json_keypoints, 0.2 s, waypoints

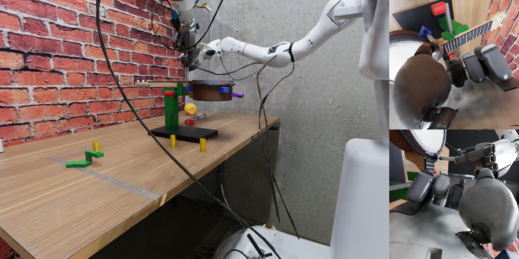R 572 2 352, -66 75 -10, -61 -44 66, 30, tips -66 -143 229, -61 -180 228, -30 -140 134, -6 -137 139, 10 -146 127. L 523 85 298, 24 13 -96, 60 -80 4, 11, tips -54 160 215, -54 180 216, -28 153 120, -7 157 116, 12 161 110. Camera 28 820 242, 52 -83 -22, -85 -53 0
{"right": {"points": [651.1, -87.2, 364.2, 587.4, 13.4, 335.2, 557.1, -8.7, 368.2], "thumb": [-65.6, -142.9, 228.7], "index": [-61.1, -180.5, 227.9], "middle": [-29.6, -139.7, 134.4], "ring": [-6.0, -137.0, 139.4], "little": [9.6, -146.5, 127.1]}, "left": {"points": [494.2, 69.8, 413.4, 531.9, 72.7, 298.4, 513.3, 97.7, 297.2], "thumb": [-54.3, 159.9, 214.5], "index": [-54.1, 179.9, 215.6], "middle": [-28.0, 153.2, 119.8], "ring": [-7.5, 157.1, 116.2], "little": [11.9, 161.2, 110.0]}}

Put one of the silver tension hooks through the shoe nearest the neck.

{"right": {"points": [651.2, -87.4, 364.4, 588.2, 13.6, 334.7, 556.7, -9.2, 368.9], "thumb": [-65.5, -143.2, 228.6], "index": [-60.9, -179.9, 227.7], "middle": [-29.6, -139.8, 134.2]}, "left": {"points": [492.5, 70.6, 410.6, 526.6, 78.1, 295.3, 514.7, 94.2, 294.6], "thumb": [-54.4, 159.7, 214.6], "index": [-54.0, 179.8, 215.6], "middle": [-28.0, 153.3, 119.7], "ring": [-7.5, 157.0, 116.3]}}
